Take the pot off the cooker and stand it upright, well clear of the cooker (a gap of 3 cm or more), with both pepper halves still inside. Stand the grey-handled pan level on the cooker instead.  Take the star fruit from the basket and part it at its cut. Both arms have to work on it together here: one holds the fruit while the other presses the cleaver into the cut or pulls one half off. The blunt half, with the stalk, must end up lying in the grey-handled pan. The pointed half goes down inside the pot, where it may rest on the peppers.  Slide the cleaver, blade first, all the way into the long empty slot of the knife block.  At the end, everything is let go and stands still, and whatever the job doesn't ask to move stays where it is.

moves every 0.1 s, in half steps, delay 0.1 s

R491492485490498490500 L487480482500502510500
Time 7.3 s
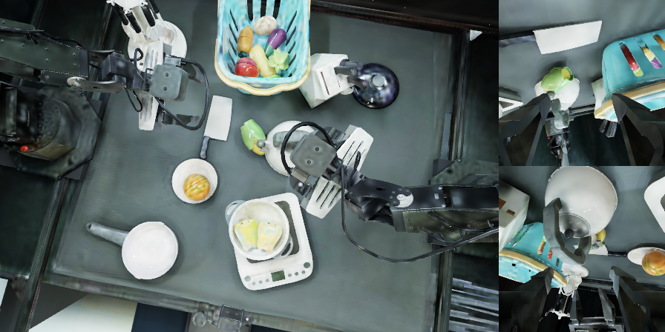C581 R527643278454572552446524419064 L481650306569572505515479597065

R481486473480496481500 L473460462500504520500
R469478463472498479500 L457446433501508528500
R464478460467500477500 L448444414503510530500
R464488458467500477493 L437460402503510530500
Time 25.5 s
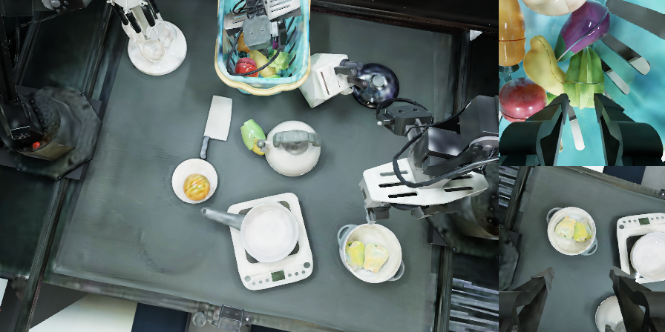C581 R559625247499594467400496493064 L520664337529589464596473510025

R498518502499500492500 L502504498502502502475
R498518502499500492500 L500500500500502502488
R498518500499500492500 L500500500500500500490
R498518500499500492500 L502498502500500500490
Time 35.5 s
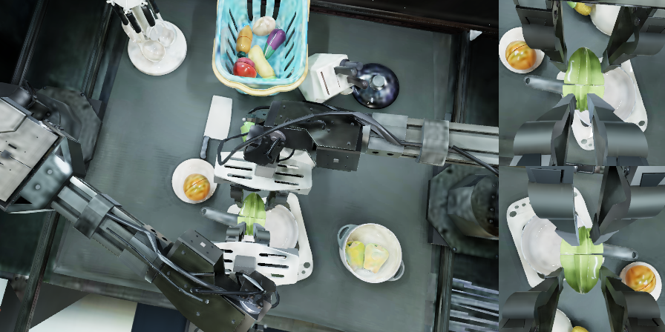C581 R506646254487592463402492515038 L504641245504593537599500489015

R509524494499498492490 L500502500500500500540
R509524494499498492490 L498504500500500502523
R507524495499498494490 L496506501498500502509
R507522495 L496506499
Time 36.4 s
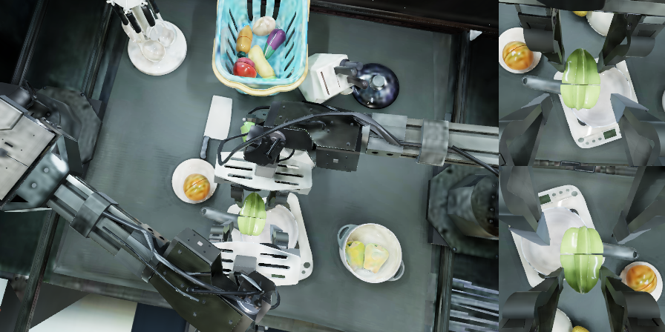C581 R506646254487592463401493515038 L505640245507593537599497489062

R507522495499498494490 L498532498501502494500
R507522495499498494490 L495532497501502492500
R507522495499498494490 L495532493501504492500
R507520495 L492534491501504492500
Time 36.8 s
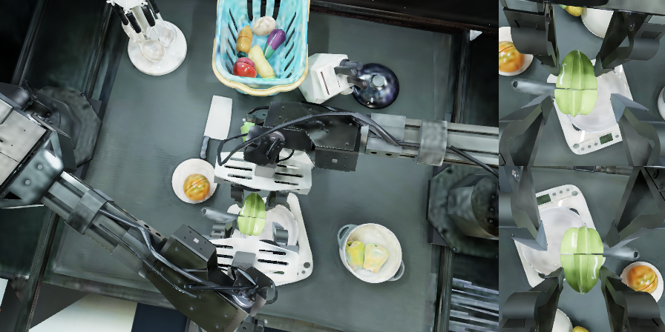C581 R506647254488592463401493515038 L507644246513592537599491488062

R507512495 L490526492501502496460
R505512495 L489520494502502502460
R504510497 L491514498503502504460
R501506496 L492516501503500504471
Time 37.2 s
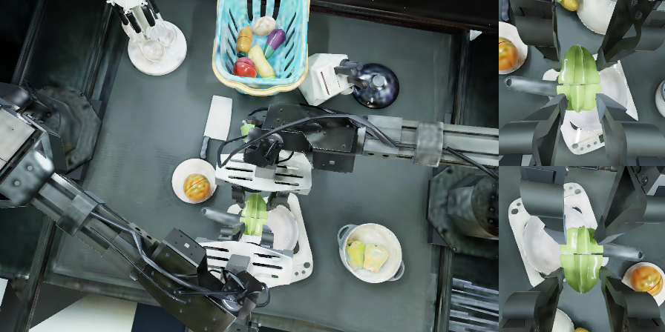C581 R507648253489592463401494514038 L506646244517592536598487486029

R499506496 L494514501501500504484
R499504496 L496514503501500504487
R499506496 L496516503501500504488
R499504496 L496514503501498504488
R499506496 L496514503
R499504496 L497514505
R498504500 L496514501
R499504506 L495514497
R503504518 L494516489
R503504528 L493516483
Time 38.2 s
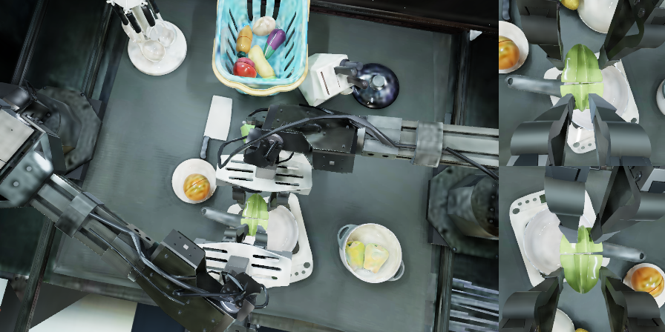C581 R507648253490592463401495513038 L506646244517592536598487486014

R505506540 L493516475
R505506552 L490520469
R503508550500506498490 L488520470
R503508548502508498490 L487518472
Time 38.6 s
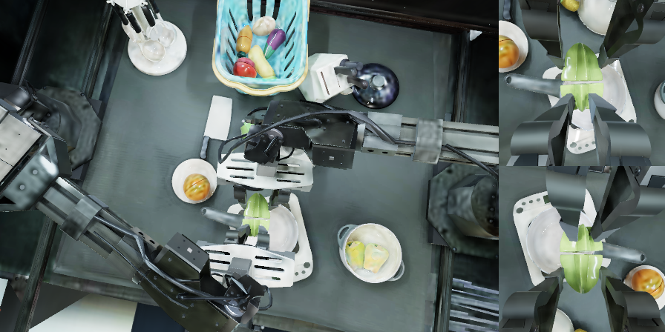C581 R508648254491592461401495511038 L507645244516591537598487488014

R500506533502508498490 L485522476501504504490
R498502511 L492522487
R498502502 L493522495
R498504502 L493522495
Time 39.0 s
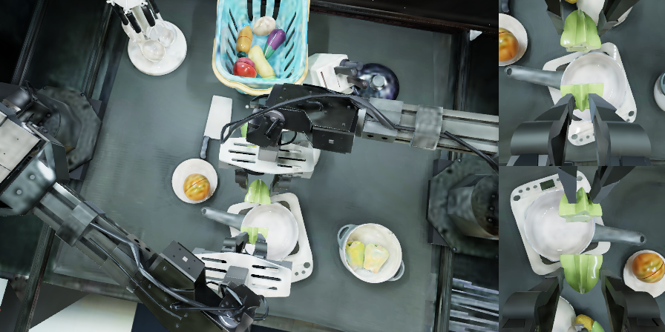C581 R508649260490592462401495514038 L506645240517592536598486487014

L493522495503500506490
L493522495503500506490
L493522495503500506490
L493522495
L493524495
L495516495
L495514495
L495514495
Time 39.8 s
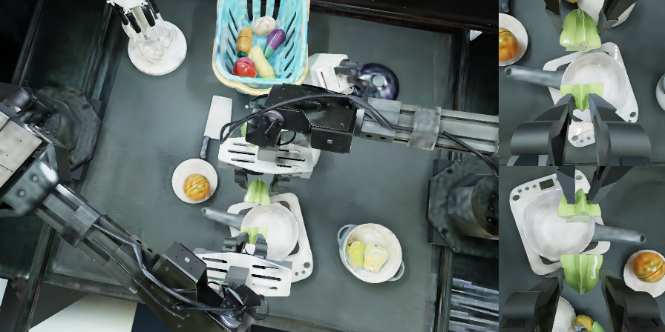C581 R508649260490592463401496515038 L506646240517592537598487487014

L495514495
L495514495
L495510495
L495508497
hold
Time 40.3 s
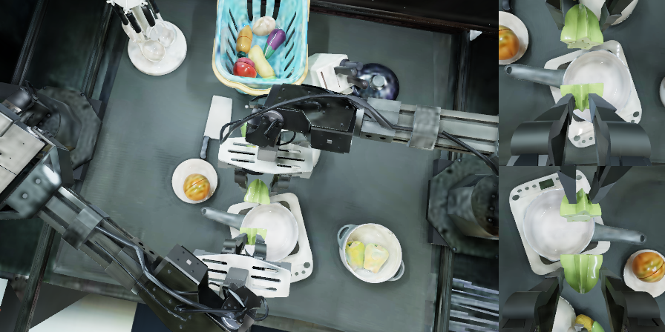C581 R508649260490592463401496515038 L505647240516592537598488487014

hold
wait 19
R528498487502502500490 L519502505493508507490
R556498473504506499490 L538506507488516514490
R590494459508510499490 L552512515485518517490
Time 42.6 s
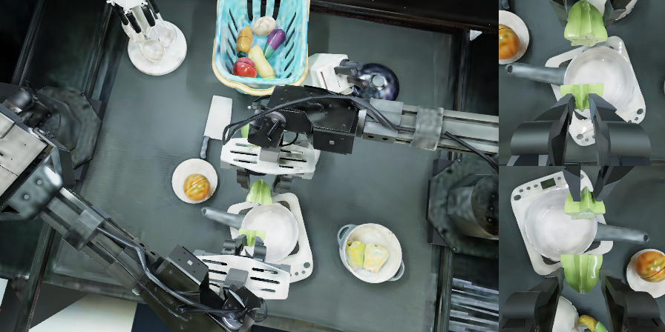C581 R510650260490592463401496516038 L505648239514593535598492482013

R608492446511512496490 L557516522483516517490
R617494440511510496490 L544528516486510513490
R619498440511510496490 L528536509491506508490
R620502444511512494490 L514540501494504503490
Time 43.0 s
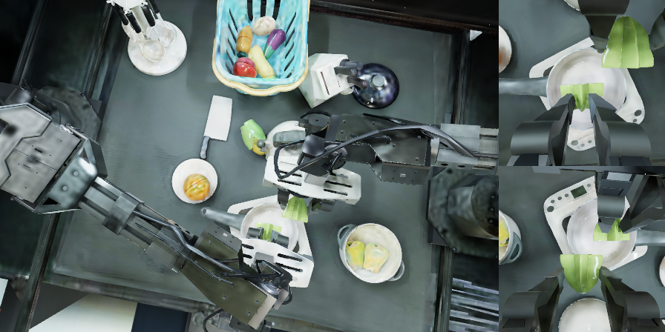C581 R525648252489594468403497524038 L512652241508596528597500474013

R622504443511512494490 L510538500
R622506445511510494490 L505534503
R622508445511510494490 L505530505
R619522448511510492490 L503518506
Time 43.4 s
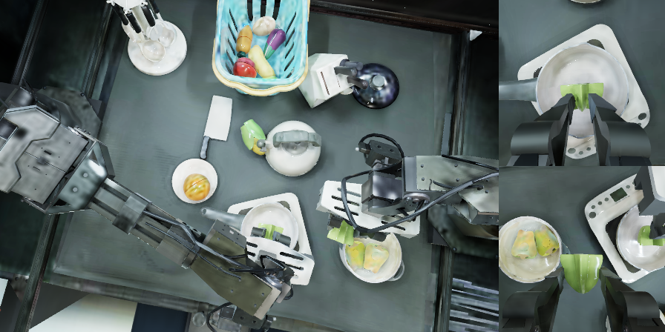C581 R548646241489597476406497534038 L514659241508596525596500472013

R615534451511508492490 L503510506
R581562467507502495490 L503504506
R550588483505500495490 L503502506
R526598497503500493490 L503502506
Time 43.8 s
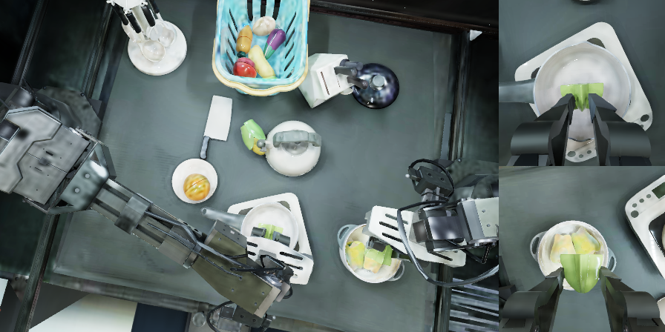C581 R564651233489598481408497539038 L514660241508596525596500471013

R516596501503500493490 L503502506
R514580499501498494490 L503502506
R514562499 L503502506
R514540499501498494490 L503502506
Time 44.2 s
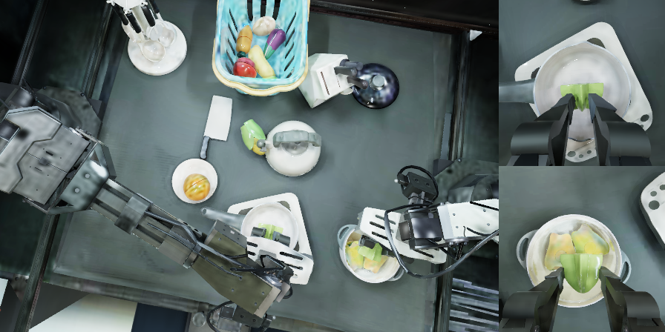C581 R564664233489598482408497540038 L514660241508596525596500471013

R514526499501498494490 L503502508
R514518499501498494490 L503502506
R516518501503498493490 L503502506
R516518501503498493490 L503502504
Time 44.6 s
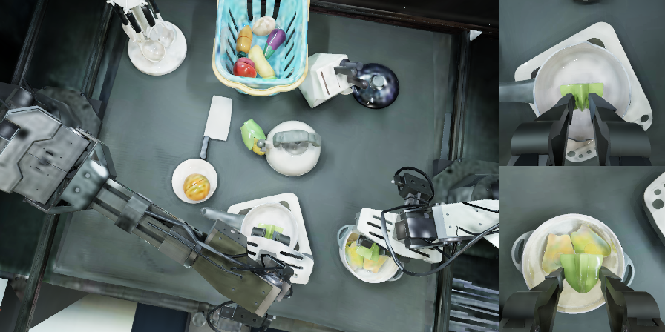C581 R564666233488598482408497540038 L514660241507597525596500471013

R516518499501496494490 L503502504
R516518499501496494490 L503502506
R516518501501498494490 L503502506
R516518501503498493490 L503502506
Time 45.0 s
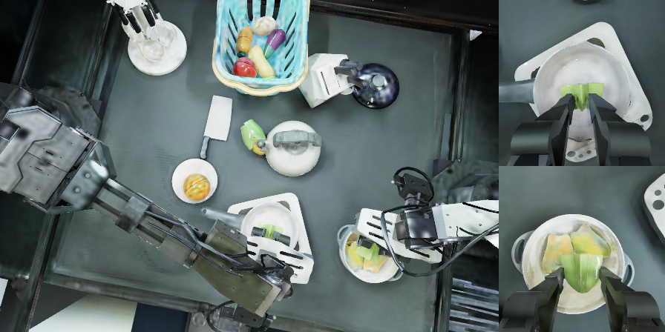C581 R564666233488598482408496540038 L514660241507597525596500471013

R518518501503498493490 L503502506
R518518501501498494490 L503502506
R516518501501498494490 L503502506
R516518501501498494490 L503502506
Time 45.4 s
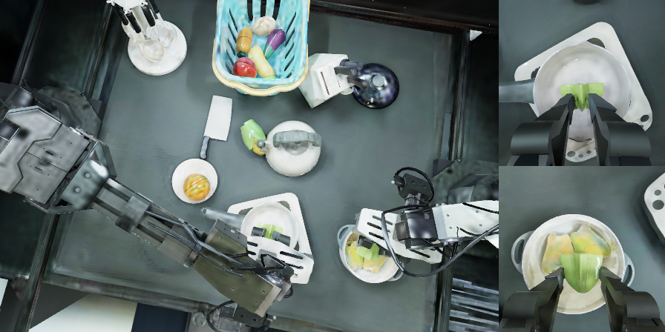C581 R564666233488598482408496540038 L514660241507597525596500472013

R518518501501498492490 L503502506
R523522502502498491490 L503502506500498500520
R527526503502498491490 L503502504500498500520
R531530502503498493490 L503500504500500500515
R533532502501498494490 L499498496
R533530502502496491515 L496470489
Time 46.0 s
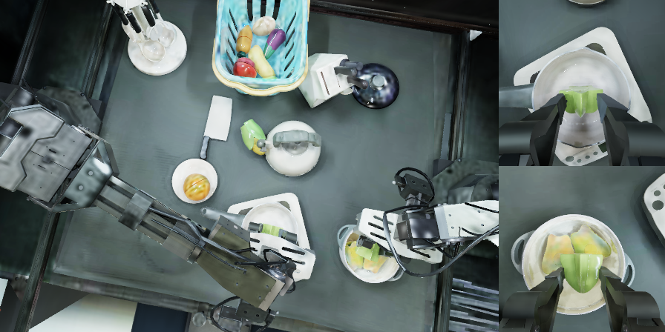C581 R564666233486597482409495540037 L515661242507597525596500473032

R531530502502498489515 L496444487
R531528502502498487512 L482418481500498498500
R520520500501498492500 L471404477497494496500
R519494505501498492500 L434414473493484495500
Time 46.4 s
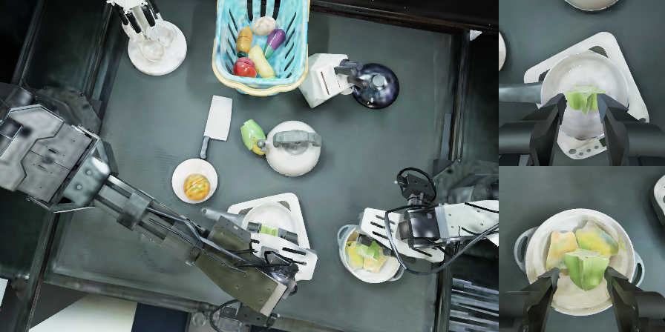C581 R566668233488598482408496540051 L513655243504596527597503476032

R520470509503496493500 L403424469490478492500
R514438512501498496500 L378444467491474494500
R505420515 L368458469489472496500
R488414523505500495500 L367464473489472496500
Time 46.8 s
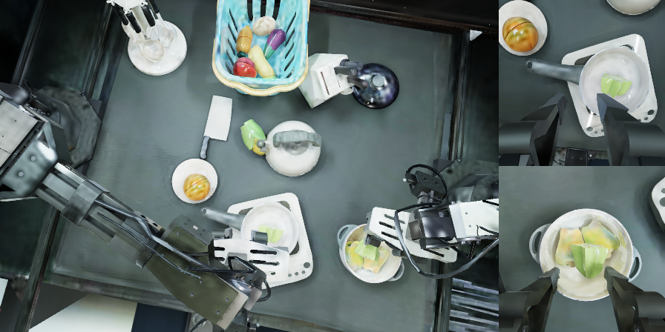C581 R568662233490598482408497538051 L501646241502597524600500491032

R473414529509498494500 L368468477489472496500
R439450544521496492500 L368468479491472498500
R410484555529496491500 L368472479491470498500
R395510560535494490495 L369474481491470498500
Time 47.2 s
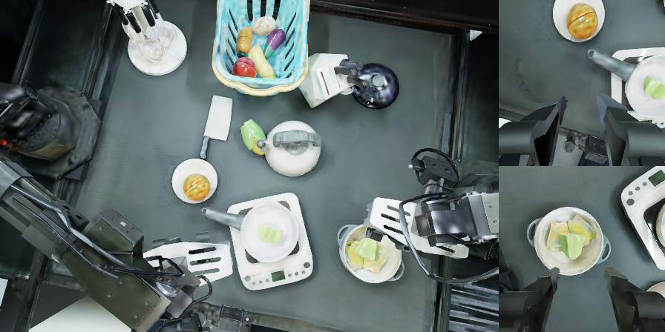C581 R561647239491599489407496537051 L476642239499598518599498517032

R389520563537494489495 L369474481489472498500
R388522563537494489494 L367476482489472498500
R388522565537494491500 L367478484491472498500
R388520565539494491495 L381482485494476499500
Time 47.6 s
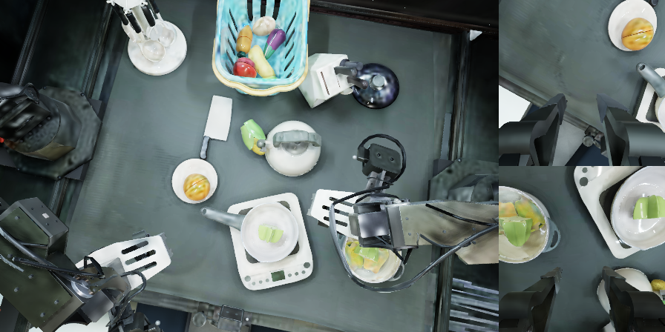C581 R541649249496599510406493532045 L454638237497599512592498539032

R388520565539494491500 L398484488494482499500
R388520565537494491495 L437492491496492499500
R388518565537494491500 L468496494
R388516565537494493495 L487500494
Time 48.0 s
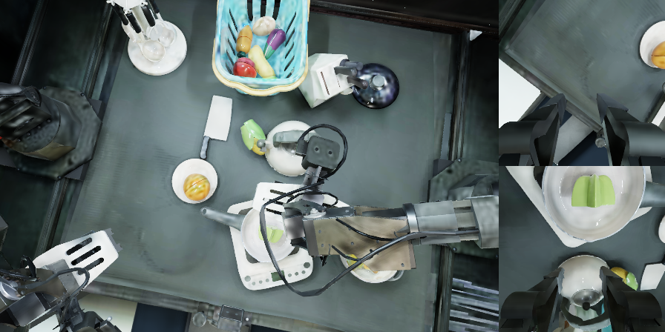C581 R521652260500595531404491528039 L440635236496600508586500551032

R390514567539494493500 L489500496
R388512567537494493500 L489500496
R388510567537492491500 L489500496
R391510569537494493495 L491500494
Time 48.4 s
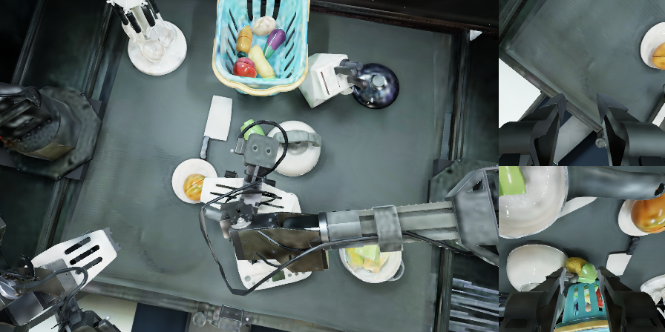C581 R501655270503586551403490522035 L440635236496600508586500551032

R393510568539494493495 L491500494
R413520567531496494495 L493500495
R432532563526498495500 L493500495
R460538558518500499500 L493500495
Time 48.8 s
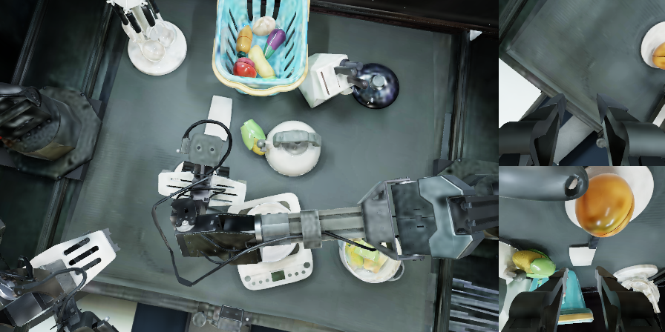C581 R483660280504574567402491516030 L440635236496600508586500550032

R481542550512500500500 L493500495
R491538542506500501500 L493500495
R495536538 L493500495
R499520527 L493500495
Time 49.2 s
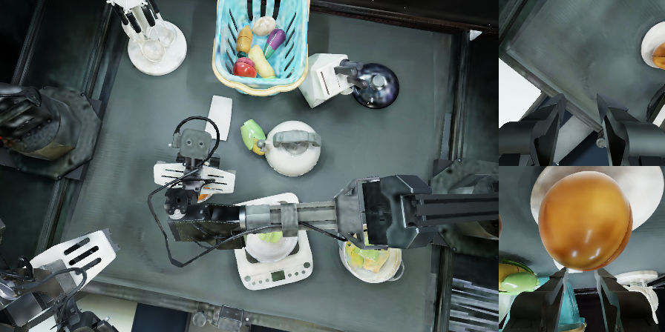C581 R479669286505571570402492515029 L440635235496600508586500550032

R501506518 L493500495
R502498512 L493500495
R503498508 L493500495
R503496508 L495500497
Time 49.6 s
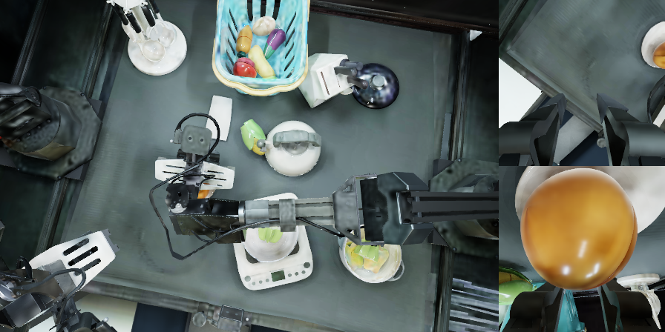C581 R479671288504571570402491515029 L440635235496600508587500550032

R503494508
R503494508
R501492508
R501492508
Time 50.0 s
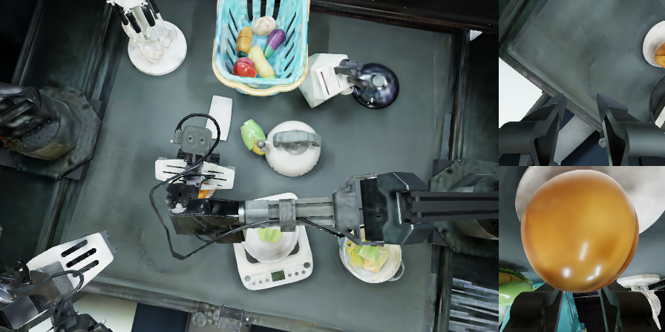C581 R479672288505571570402491515029 L439635235496600508587500549032

R501494506
R501494506
R501494506
R501494506
R504502513
R506512521
R507514525
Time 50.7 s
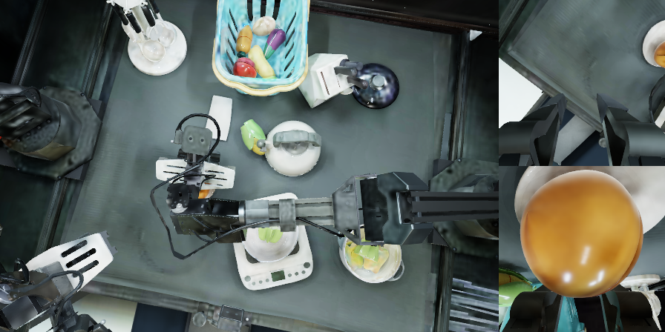C581 R479673289505570571402491515029 L439635235496600508587499549032

R504512524
R504512520
R503516516
R502512510502500500471
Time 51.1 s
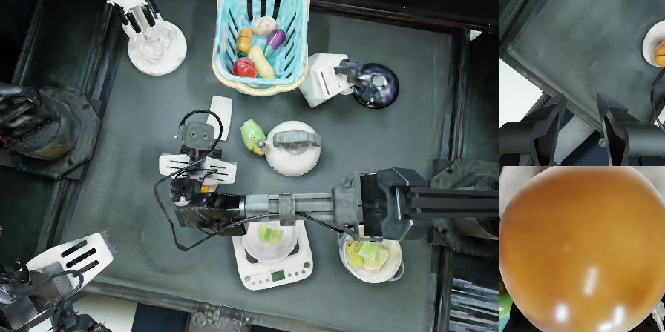C581 R480676292504571571402491515029 L439635235496600508587499549032

R503506508502500500471
R504500509502500500485
R503500508502500500487
R503500506500500500487
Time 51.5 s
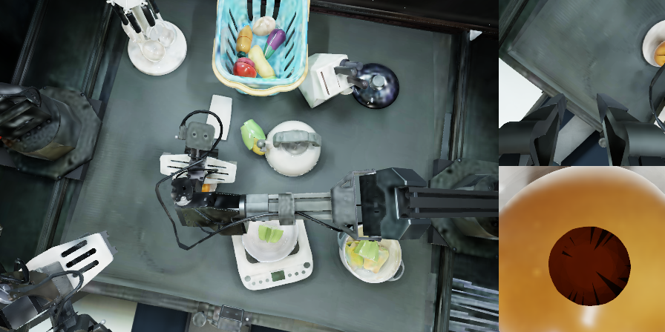C581 R480677292504570572402490515015 L439635235496600508587499549032

R503500506500500500487
R503498506
R503498506
R505482507
R506462509
R508444509
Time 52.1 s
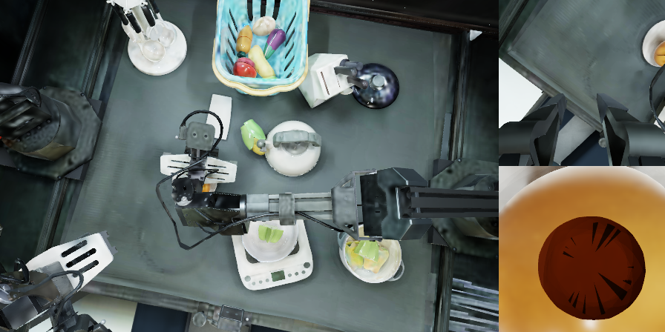C581 R480677292504570572402490515015 L439635235496600508587499549032

R505426507
R503416481
R505420458
R505418436
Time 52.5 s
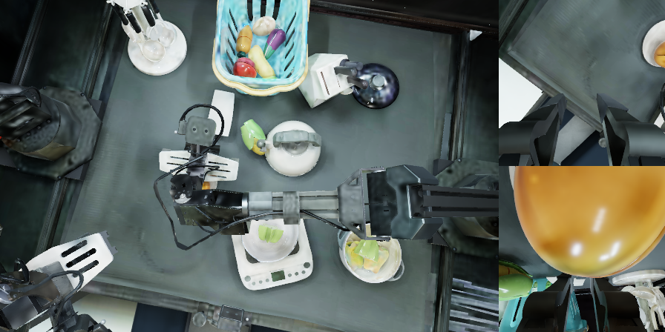C581 R482670292506570571402492516015 L439635235496600508587499549032

R502416420
R514402432
R526386451
R540374472
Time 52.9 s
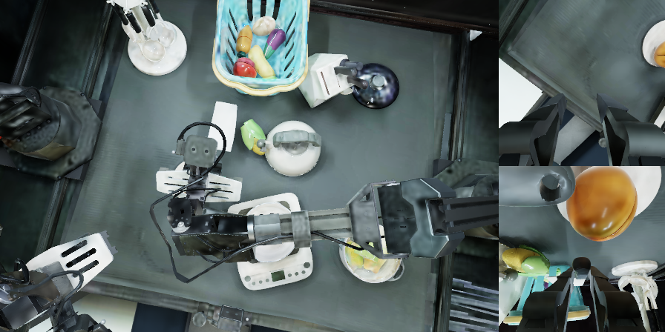C581 R484659281505570571401492515015 L439635235496600508587499549032

R548376485
R547388489
R542402486
R526436487
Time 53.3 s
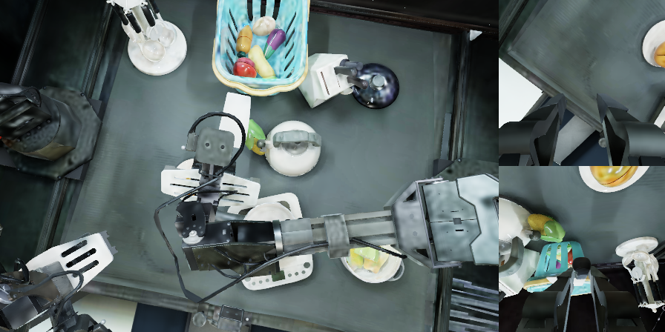C581 R491641279505570571402490516015 L439635235496600508587499549032

R513462492
R505480495
R503484495
R503484495
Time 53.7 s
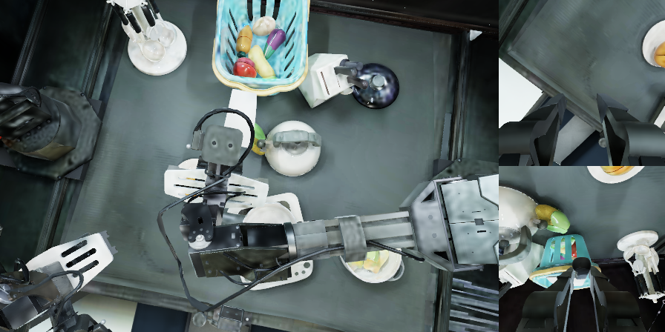C581 R493636278505570571402490516014 L439635235496600508587499549032

R503484495
R503484495
R503482495
R503482495
R501486494
R501490496
R501490496
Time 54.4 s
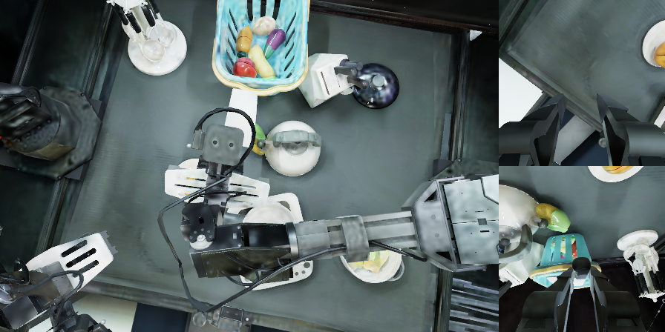C581 R493636278505570571402490516014 L439635235496600508587499549032

R501490496
R501490496
R501490496
R501490496
R501490496
R502490498
R500496500
R500496500
hold
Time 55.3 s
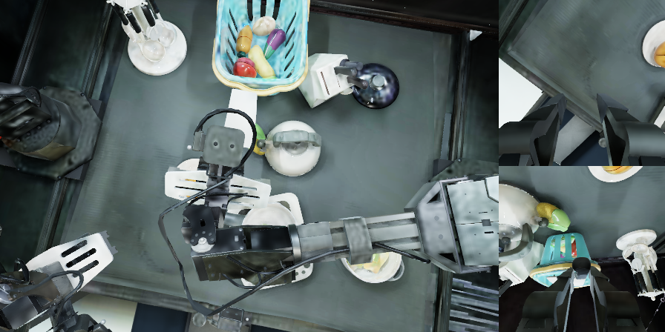C581 R494635277504570571402490515014 L439635235496600508587499549032

hold
R517480503488504514490
R536462508477506531490
R552444515467510545490
R562442525462514550490
R566446529460514550490
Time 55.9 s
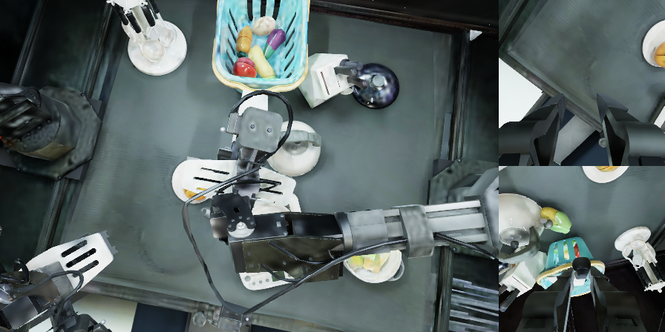C581 R500627277492579561405474520014 L439635235496600508587499549032

R568452526458514550490
R570460528458514550490
R572466529458514550490
R577472531458514548490
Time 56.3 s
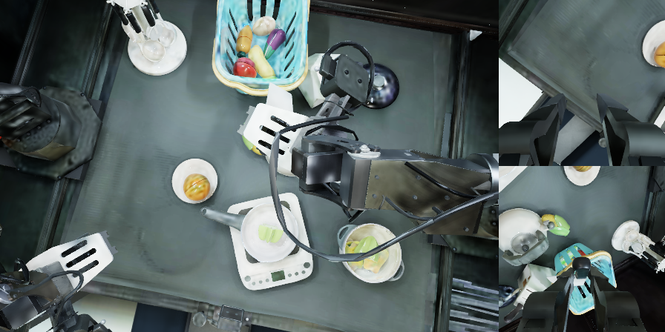C581 R511617280471585545417455534014 L439635235496600508587499549032

R577478531458512548490
R579486534460512548490
R580492536458514548490
R580502538456514549490
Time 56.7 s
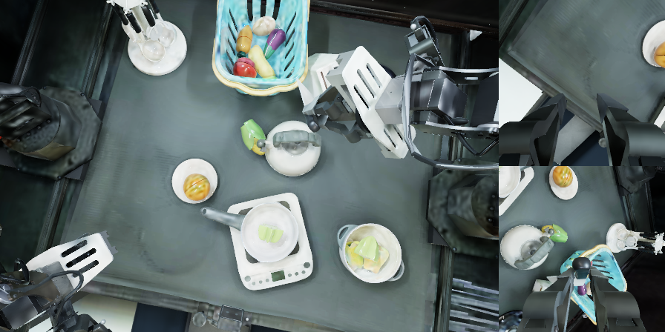C581 R528609285444579525440440553014 L439635235496600508587499549032

R581508540454516549490
R573518544458516546490
R566526547459516542490
R538536544468512526490
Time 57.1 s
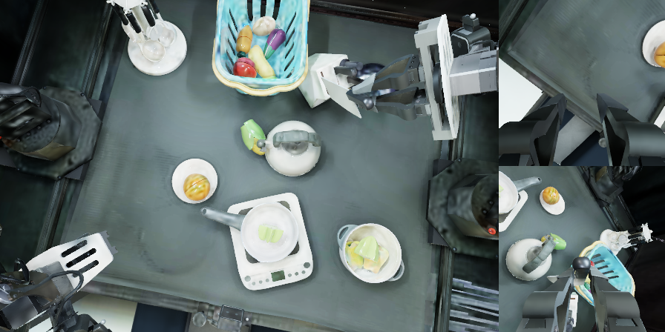C581 R542607290426565514458438566014 L439635235496600508587499549032

R518542541478510514490
R503548536485504505490
R499552539488504500490
R498540531490504500490
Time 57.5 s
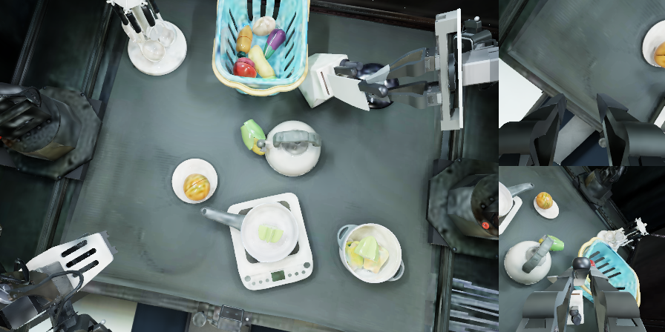C581 R549612296418557511468440573014 L439635235496600508587499549032

R496528521490504500490
R495520517492504499490
R497520515492504499490
R497520515492504499490
